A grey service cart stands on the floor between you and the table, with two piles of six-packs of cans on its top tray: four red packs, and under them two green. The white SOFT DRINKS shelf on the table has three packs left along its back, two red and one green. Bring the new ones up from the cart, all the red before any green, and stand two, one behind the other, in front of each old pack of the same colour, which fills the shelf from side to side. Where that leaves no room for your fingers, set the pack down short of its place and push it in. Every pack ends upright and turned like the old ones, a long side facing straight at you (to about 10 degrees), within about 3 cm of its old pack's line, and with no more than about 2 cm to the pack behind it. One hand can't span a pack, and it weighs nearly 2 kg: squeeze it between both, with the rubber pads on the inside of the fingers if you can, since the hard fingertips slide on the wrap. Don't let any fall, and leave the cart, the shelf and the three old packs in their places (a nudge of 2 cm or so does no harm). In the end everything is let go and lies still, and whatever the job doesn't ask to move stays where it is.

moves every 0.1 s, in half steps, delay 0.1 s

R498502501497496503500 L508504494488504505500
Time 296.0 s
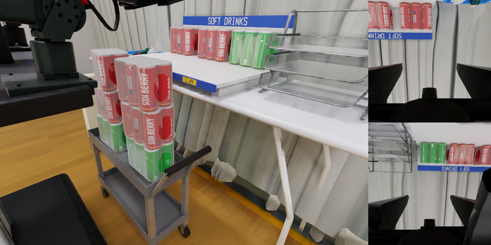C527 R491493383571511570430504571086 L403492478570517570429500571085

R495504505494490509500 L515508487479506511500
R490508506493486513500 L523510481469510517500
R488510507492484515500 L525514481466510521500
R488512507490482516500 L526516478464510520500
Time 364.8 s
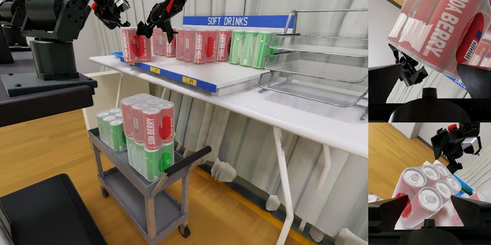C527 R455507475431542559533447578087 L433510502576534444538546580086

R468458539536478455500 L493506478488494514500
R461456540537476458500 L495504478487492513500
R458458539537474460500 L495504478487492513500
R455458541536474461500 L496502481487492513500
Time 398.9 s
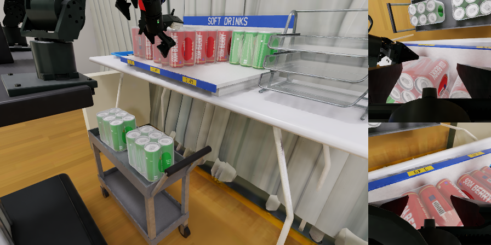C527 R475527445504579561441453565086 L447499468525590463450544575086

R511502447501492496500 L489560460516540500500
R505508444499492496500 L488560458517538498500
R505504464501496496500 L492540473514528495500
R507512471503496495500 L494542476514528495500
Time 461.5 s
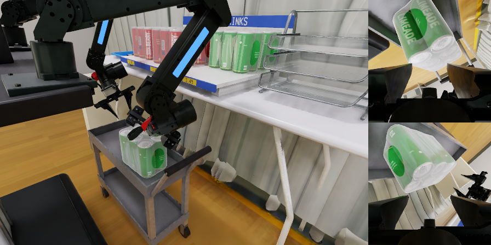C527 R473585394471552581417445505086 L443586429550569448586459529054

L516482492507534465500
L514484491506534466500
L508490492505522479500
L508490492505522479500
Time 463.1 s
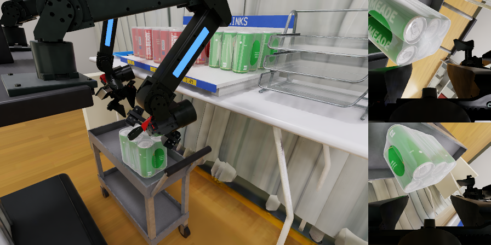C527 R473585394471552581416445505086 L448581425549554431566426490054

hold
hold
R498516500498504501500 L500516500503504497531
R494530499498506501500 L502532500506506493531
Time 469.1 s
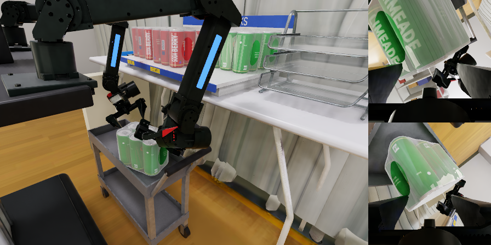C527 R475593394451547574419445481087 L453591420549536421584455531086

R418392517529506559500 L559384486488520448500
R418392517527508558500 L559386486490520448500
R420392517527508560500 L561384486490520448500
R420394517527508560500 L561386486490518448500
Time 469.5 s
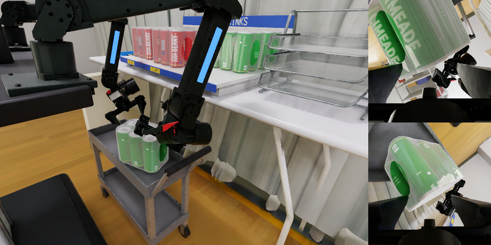C527 R475590394450547573419445480087 L453588420549536421584456532086

R420394516527506560500 L559386486492518449500
R422392516525508558500 L561384486492518447500
R422384516523508557500 L563378488494516447500
R424380516523508557500 L563372488496516448500
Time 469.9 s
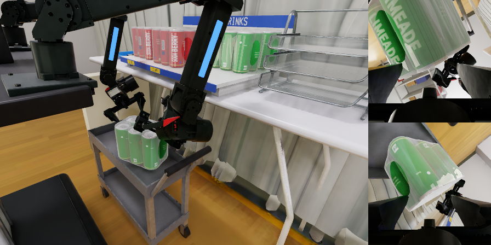C527 R475586394449546573419445479087 L452584420550535421584456533086

R424378516521506557500 L561368488496516450500
R424376515521506557500 L561368488498514450500
R422376514519506556500 L561368488498514450500
R425378513517506556500 L561370488500514451500
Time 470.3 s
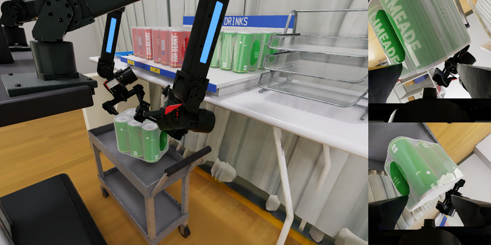C527 R475578394448546572420445477087 L452576419551535421583456534086

R425380513515506555500 L560372490500512449500
R425382511516506553500 L560374490502512449500
R426386509514508553500 L560374490502510451500
R426388509512508554500 L562376492502510451500
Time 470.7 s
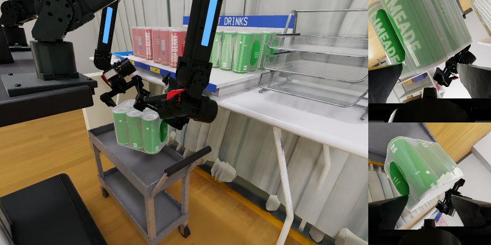C527 R476569394447545572420445476087 L452567418551535422583456534086

R426394509512506554500 L563380495504510451500
R428398509512506552500 L563384495504510450500
R425412511510508552500 L563400497504510450500
R425424513510508554500 L562412499504510450500
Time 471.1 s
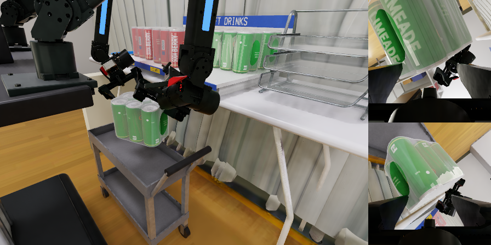C527 R476562393447545572420445475087 L452560417552535422583456535086

R425432513510508554500 L562418499504510451500
R423432512510508554500 L562418499504510451500
R425432513510508554500 L562418501504510450500
R425432513510508554500 L562418501504510450500
R425432513510508554500 L562418501504510450500
R425432513510508554500 L562418499504510450500
R425422511510508554500 L564406499506510450500
R427412511508508553500 L564396499506510450500
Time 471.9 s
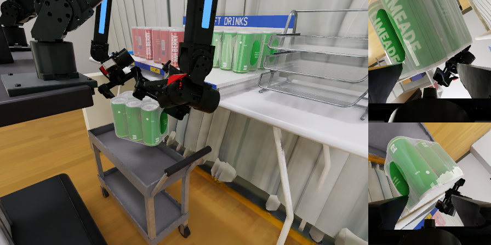C527 R476561393447545572420445475087 L452560417552535422583456535086

R428402507508506551500 L566386498506510450500
R429398505508506551500 L567382496506508450500
R427398503506506553500 L565378493506508450500
R427398503506506553500 L565378495506508452500
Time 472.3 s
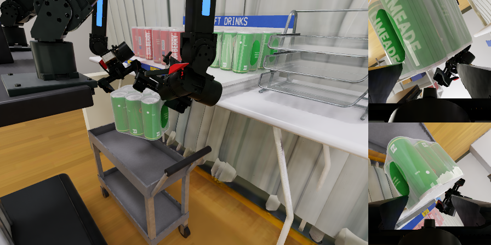C527 R477555392447545572420446474087 L453553417552535422582455535086

R428400501504508552500 L567378494506510450500
R430402501504508550500 L569378494506510450500
R430406499504510552500 L570380490506510450500
R431410498504510552500 L571382488506512452500
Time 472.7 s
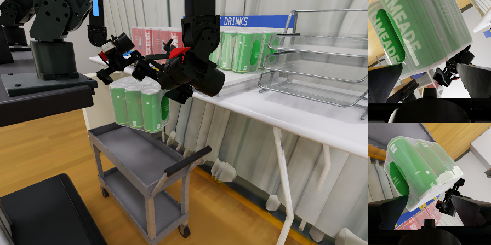C527 R478547391448544573420446475087 L454545415551535422583455534086

R431412496502510550500 L571382486506512452500
R433412498502510550500 L573382487504514451500
R438412499503508548500 L575378487504514450500
R438410501505508548500 L575374487505512448500
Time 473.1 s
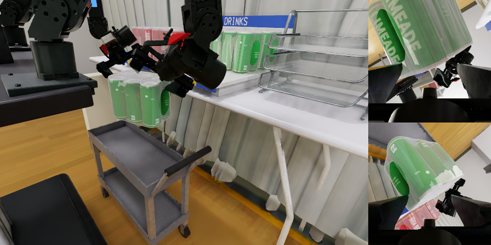C527 R478541388450545574419445479087 L456539413548536420585457531086

R438410501503506548500 L573372487505512448500
R438412501503506548500 L574372485505512448500
R440412502503506548500 L574370485505512448500
R439410504503504548500 L574370485503512447500
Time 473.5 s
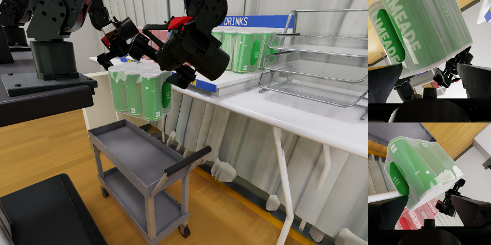C527 R479535386451545575419445481087 L457533411546536419586457529086

R441410504503504546500 L572368485503510447500
R441410504503502546500 L572366485503510447500
R441410504501502548500 L570364484502510449500
R441410506501502548500 L568364484502510449500
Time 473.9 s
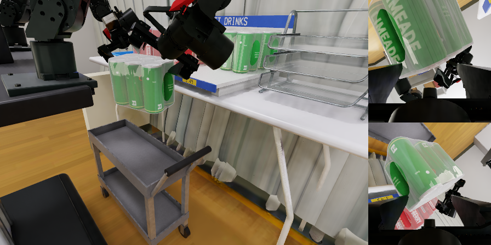C527 R481527383453545576418445482087 L459526409544537418586457527086

R441412506501500548500 L568364484502510449500
R443412507501500546500 L568364484502510449500
R446410510501500546500 L567364486500510449500
R447410514504500544500 L569362488500510449500
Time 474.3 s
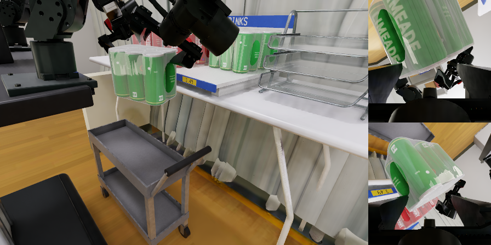C527 R482520382453546576418445483087 L461519408542539418587458525086

R450412519504500544500 L568364490500508449500
R452412521504500544500 L566366491500508449500
R455414526504500544500 L567368494500508449500
R456416530504500544500 L565370495500510451500
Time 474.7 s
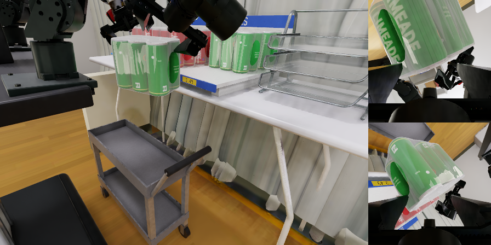C527 R485514382454547576418446483087 L464512408541539418588458524086

R457418535506500545500 L564374497500510451500
R458420539506500545500 L562376499498508450500
R459420543506500545500 L561378503498508450500
R460420548508502545500 L561378504496508450500
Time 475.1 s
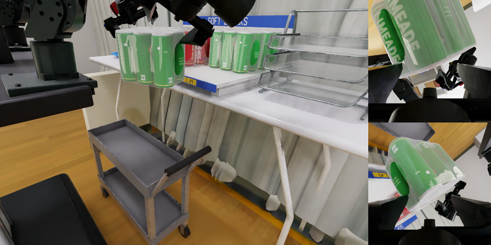C527 R488509384453548574417447482087 L467508410540540418588459523086

R462422548508504545500 L561380504496508450500
R461422550510504546500 L561382504496510450500
R462422555512504544500 L561384504496510450500
R462424557512504544500 L559386504496510450500
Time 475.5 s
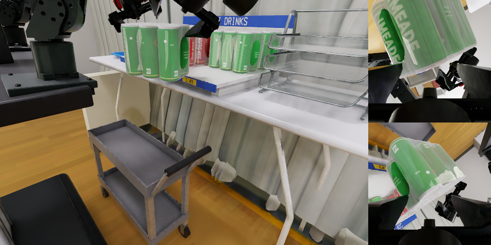C527 R492505388452548573417448481087 L470504413541541419588460524086

R461422558512504544500 L557386504494512449500
R461422560513506546500 L555388503493512451500
R460420562516506545500 L553388503493512451500
R460420564518504545500 L551390500493512451500
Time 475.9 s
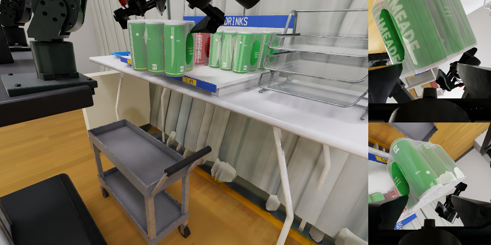C527 R496503392452549572417449480087 L474502417542541419588460525086

R459420566518504545500 L553390501493512451500
R459418568518506545500 L553392501491512451500
R459418568520506546500 L552392498491512451500
R458418570522504546500 L552394498492512449500
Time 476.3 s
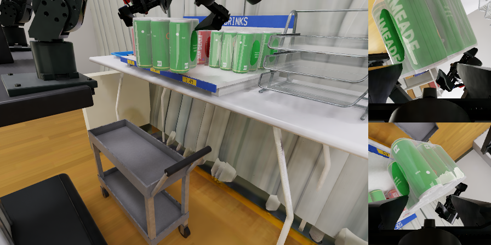C527 R499502397451550571417449478087 L477500420543542420588460526086

R456420572522504546500 L550396498493512451500
R455418574522504546500 L552394496493512451500
R453418573522504546500 L552396496493512451500
R453420573522504546500 L552398496494512449500
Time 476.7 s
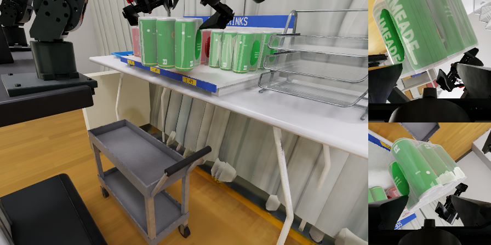C527 R502501401449550570417449476087 L479500424544542421588461528086

R451422575521504548500 L550400496494512449500
R449422574521504548500 L550402496494512449500
R447424574521502548500 L551404494496510450500
R445426573523502549500 L551404494496510450500
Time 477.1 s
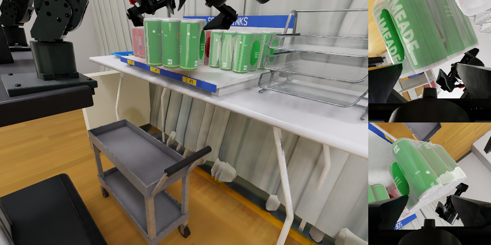C527 R505502406448551568418449475087 L482501428546542422587461530086

R445430573521502548500 L555406495496510450500
R446432571522502546500 L556408497498510450500
R444434571522500546500 L558408498498508448500
R442436570519500548500 L556410497500508449500
